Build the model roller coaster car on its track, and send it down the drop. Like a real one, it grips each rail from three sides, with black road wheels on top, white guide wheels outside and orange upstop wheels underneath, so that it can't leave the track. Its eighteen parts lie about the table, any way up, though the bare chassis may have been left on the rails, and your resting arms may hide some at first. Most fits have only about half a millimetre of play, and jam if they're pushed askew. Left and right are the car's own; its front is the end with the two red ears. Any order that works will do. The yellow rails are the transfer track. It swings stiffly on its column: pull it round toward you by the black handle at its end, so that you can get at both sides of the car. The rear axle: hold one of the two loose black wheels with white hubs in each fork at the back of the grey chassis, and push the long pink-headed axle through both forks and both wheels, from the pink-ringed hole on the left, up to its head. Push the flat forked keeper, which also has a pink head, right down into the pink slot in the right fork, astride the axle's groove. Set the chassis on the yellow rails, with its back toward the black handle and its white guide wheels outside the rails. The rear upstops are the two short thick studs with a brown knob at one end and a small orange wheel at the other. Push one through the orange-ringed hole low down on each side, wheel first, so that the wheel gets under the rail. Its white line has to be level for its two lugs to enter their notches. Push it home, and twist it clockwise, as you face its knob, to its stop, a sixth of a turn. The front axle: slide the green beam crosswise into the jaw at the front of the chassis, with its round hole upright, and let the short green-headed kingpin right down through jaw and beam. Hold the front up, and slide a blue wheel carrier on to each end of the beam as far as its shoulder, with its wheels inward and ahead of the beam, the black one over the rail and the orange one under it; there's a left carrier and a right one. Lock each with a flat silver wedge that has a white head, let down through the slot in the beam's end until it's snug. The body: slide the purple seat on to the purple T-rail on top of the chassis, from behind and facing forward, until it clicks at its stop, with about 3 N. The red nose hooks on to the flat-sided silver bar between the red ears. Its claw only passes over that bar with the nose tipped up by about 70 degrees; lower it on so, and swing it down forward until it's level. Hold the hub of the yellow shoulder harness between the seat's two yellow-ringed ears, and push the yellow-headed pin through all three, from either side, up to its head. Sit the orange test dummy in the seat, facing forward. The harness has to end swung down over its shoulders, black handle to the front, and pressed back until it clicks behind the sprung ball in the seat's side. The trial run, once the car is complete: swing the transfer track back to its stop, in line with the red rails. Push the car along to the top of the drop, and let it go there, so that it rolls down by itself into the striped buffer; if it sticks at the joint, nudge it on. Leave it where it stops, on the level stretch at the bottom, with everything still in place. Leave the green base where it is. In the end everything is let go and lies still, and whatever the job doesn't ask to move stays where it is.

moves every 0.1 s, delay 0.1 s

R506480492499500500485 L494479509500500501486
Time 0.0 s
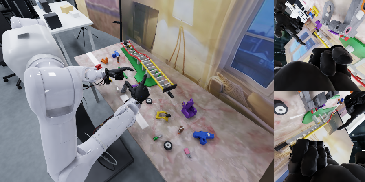C548 R500648393458509590410503457096e442628273 L480653412558480421581505558094e349631411

R512460484499500500485 L488458518501500502486
R518461478494500499485 L484459526505500506487
R519476477487500501491 L484473527507500511492
R515485482489501500500 L488484521506499509500
R515489484488501500500 L488488522507499511500
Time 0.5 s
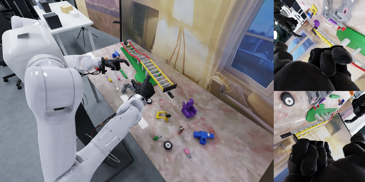C548 R507635385457519589410496457071e446622265 L474640422560491421580512559071e341624419

R516495481484500502500 L486494526507500516500
R520492479483500501492 L486490530509500516493
R520493479483500501492 L486491530510499516493
R521493479483500501493 L486491530510499517494
R521492480482501501500 L486491530509500517500
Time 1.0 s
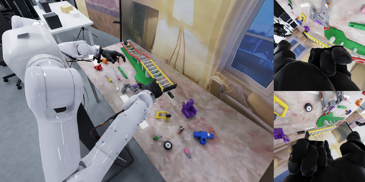C548 R515634375456542579410479461062e456614259 L467637436560519422573527562063e337614431

R521492480482501501495 L487489531509500516500
R521492481483500501500 L488489531509499516500
R522493480483500501495 L488489530510500516493
R522493480483500501500 L488489530510500516493
R522493480483500501495 L488490532509499517494
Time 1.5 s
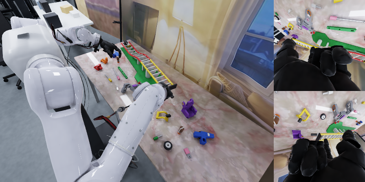C548 R524632364453563562412463471052e472603256 L459634450549548427562540568055e338602445

R522494480482500501500 L488491532509499517500
R514496489489501500500 L494494520506500509500
R513496491491501500500 L495495518505500508500
R512499488489500502500 L492497518505500511500
R515496487489500500500 L493494521506499510500
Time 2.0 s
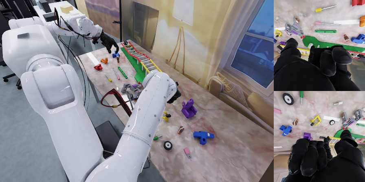C548 R531630357451575545413454481048e484591257 L454632461535566433552546572050e342591455

R509497493494500500500 L497495512504499505500
R504498498 L498496510503499504493
L496498510503500506493
L497497510502500505500
L498497507502500504500
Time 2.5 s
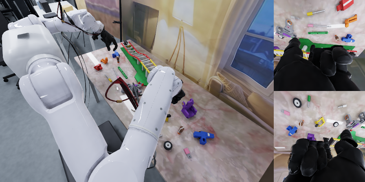C548 R534630354451578539413453485048e488586258 L451630468527574438545547576043e347588458

L498498507502500504500
L498498507502500503500
L498498507502500503500
L498499506501500503500
L500499503
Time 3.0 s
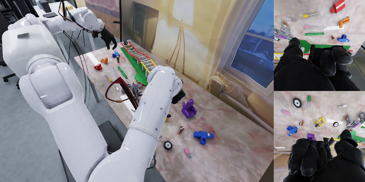C548 R534630354451578539413453485048e488586258 L450630471522578441542547577043e349588460

hold
hold
hold
L508506494502507498500
L515512488504514496500
L518516483503517496500
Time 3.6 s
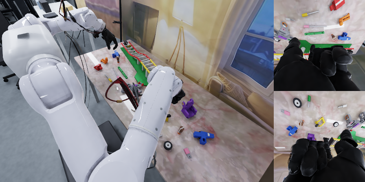C548 R534630354451578539413453485048e488586258 L452631471519579442548544576043e350590460

L518516482502517496500
L518515484503517495506
L518514485503517495506
L518515484503517496505
L519515485503517495500
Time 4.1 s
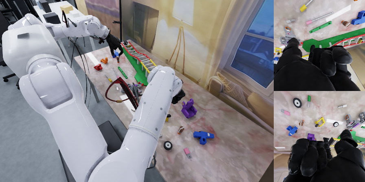C548 R534630354451578539413453485048e488586258 L461638462507582443573535558046e354597458

L519515484503517495500
L518515485503516495500
L519515484502517495500
L519515485503517496500
L519514485503516496500
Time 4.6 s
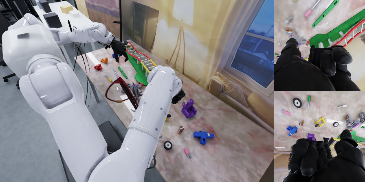C548 R534630354451578539413453485048e488586258 L471646455497585448591524533048e361603457

L519514484503517495500
L519514485503517495505
L519515484502516495505
L519514485503516495500
L519515485503517496500
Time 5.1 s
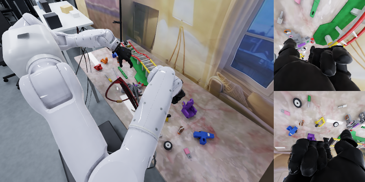C548 R534630354451578539413453485048e488586258 L481653447489589456599514505052e370609455

L519514484503517496500
L519514485503517495500
L519514484502517495500
L519514485502516496500
L520514485503516496500e528492504
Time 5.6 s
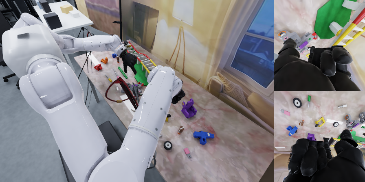C548 R534630354451578539413453485048e488586258 L490661439485593466596506473053e382612453

L520513485503517495500e529487506
L517513488504516496500
L514511489503513497500
L512509491502510498500
L507505496501505499500e513489504
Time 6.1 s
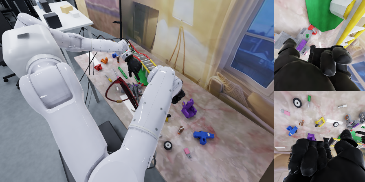C548 R534630354451578539413453485048e488586258 L499667432484596475586501448053e395609454

L506503497501504499500e511488505
L505505498502506499500
L506505497502505498500
L506504496501504498500
L505503496501504499500
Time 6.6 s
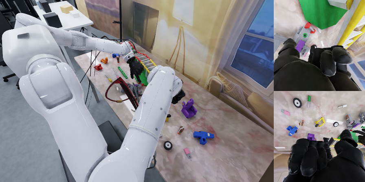C548 R534630354451578539413453485048e488586258 L502670430484597479580500441053e401606454

L506503496501504499500e512492501
L506503496501505498500e512491501
L503502500501503499500
hold
hold
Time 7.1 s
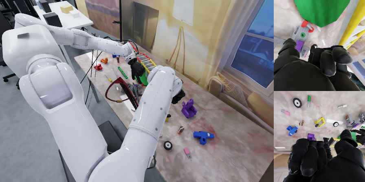C548 R534630354451578539413453485048e488586258 L504671428485597481577500436053e405604454

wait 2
L498510498
L497519497
L495523496
L496514497
L497511498
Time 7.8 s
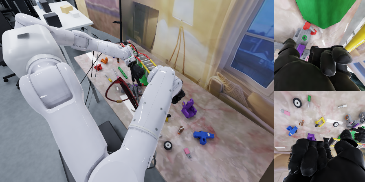C548 R534630354451578539413453485048e488586258 L503677427485597481577499436053e406605452

L498511498500500501500
L497512498
L498510498
L498508499
L498507498500500500495
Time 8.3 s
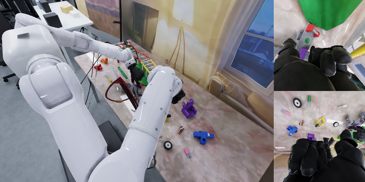C548 R534630354451578539413453485048e488586258 L502681427485597481577500436053e407607451

L498508498500500500495
L498509498
L498507498
L498503499500500501477
L499501499500500501477
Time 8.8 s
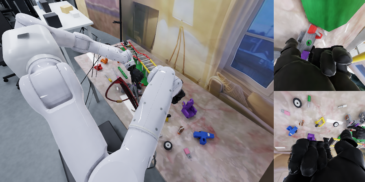C548 R534630354451578539413453485048e488586258 L502684426485597481577500436044e407608450

L499502500500500500490
L499502500501500500491
L499501500501500500491
hold
L499502501
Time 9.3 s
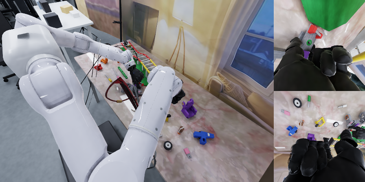C548 R534630354451578539413453485048e488587258 L502684426485597482577500436038e407608450

L499502501
L499501500
L499501500
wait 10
R504498509505502503500 L499486502501498500490
R507497518510504507500 L500471504502496500490
R507497517510503506500 L503469503500497499490
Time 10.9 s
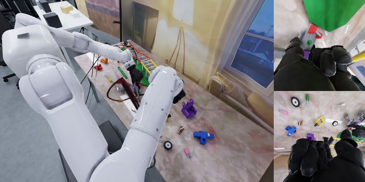C548 R535629356449574543414451484048e488589259 L501682427483597484578503438038e405607451

R506497515509502505500 L507463501501494497490
R507496517510503506500 L506460505504490497490
R507497518510503506500 L506456503504490496490
R507497518510503506500 L508456501504490496490
R507496519510503507500 L510456501504489496490
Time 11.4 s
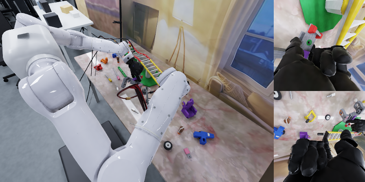C548 R539628365444560557419445480048e489598265 L501667431486598489587507451038e397606456

R507496517510503507500 L512459500503490496490e498492506
R507496518510503506500 L514460499504490497490e505491504
R508497519511504507500 L517459500506489497490
R507497517510503507500 L519459497504491496490
R508497519511503507500 L521460496504489496490
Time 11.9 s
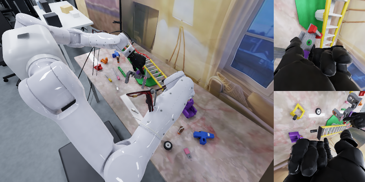C548 R542626374442542570425439474048e490606272 L506651432489599497595510472038e397603457

R510495524513504508500 L523460498506485496490
R506497516509503506500 L517470494503492496490
R506497516509503506500 L516476494503492496490
R509495522513504508500 L517479500506486497490
R510495526515505510500 L520478495507485497490
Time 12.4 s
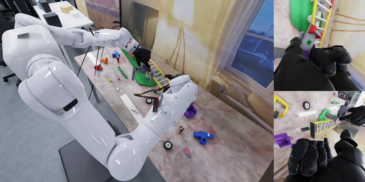C548 R546625383442520579431436466048e489613280 L513639434491599505599509495038e405603454

R511495526515505510500 L520483495507485497490
R511494526515505509500 L519488495507485497490
R511494526515505509500 L519491496507484497490
R511494525515504510500 L526495493507484498490
R511495525515504510500 L533498490507485498490
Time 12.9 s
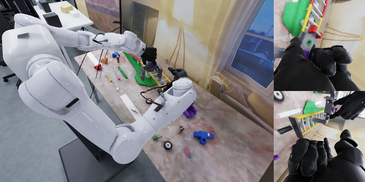C548 R551622398449485585440435453048e487621294 L523635434490598519595504530038e421602443

R510495521512504508500 L535502487505490498490
R507497516509503506500 L532504488502495499490
R506496512507503505500 L527504491501497499490
R505497510506502504500 L522501493501497498490
R504497508505502503500 L518501493
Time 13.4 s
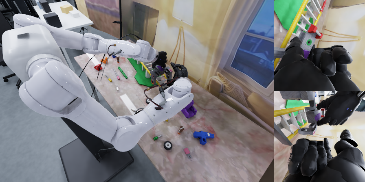C548 R555621405456468584444437446048e486624304 L535637430489597524591501541038e434600430

R503498504503501501500 L511500495
R503498505504501502500 L505498498
R504497507505502503500 L503496498
R503498508505502503500 L503495498
R503497507504501503500 L503495498
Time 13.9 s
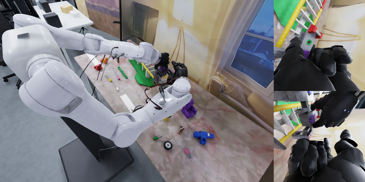C548 R556620408459461582445438443048e485625308 L538639429488596524591500542038e437598427

R503498507504501503500 L503495498
R504497507504502503500 L503496498
R503498507504502503500 L502498499
R502498504503501501500 L501499499
R501499501
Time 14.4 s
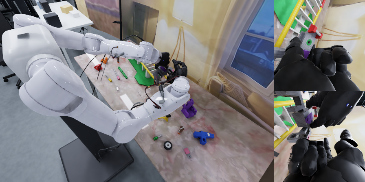C548 R557620412463454581447439441048e485626312 L539638428489597524591500542038e437598427

R501498500
R501498500
hold
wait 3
L500507501
L500515503
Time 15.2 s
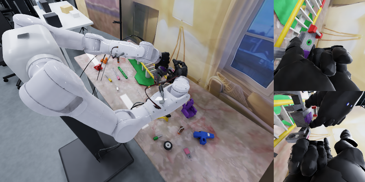C548 R558619412463453580447440440048e485626312 L539638428490597523591499542038e437598427

L499522503
L498523502
L498517501
L498514501
L498512501
